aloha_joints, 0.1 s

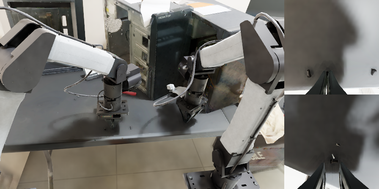R joints 7 91 51 -50 0 -24, 245 -282 31, -1 0 -100, 51 -86 0, 22. L joints -52 123 91 -59 0 -53, 243 -2 20, -1 3 -100, 0 -100 -3, 4. Camera -259 -1 553, 77 -15 -62, -14 -99 7
[-0.916, 2.149, 1.581, -1.031, -0.009, -0.917, 0.04, 0.116, 1.591, 0.882, -0.876, 0.000, -0.417, 0.22]

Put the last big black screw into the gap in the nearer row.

[-0.917, 2.135, 1.588, -1.036, -0.002, -0.916, 0.00, 0.119, 1.580, 0.887, -0.880, 0.007, -0.415, 0.23]
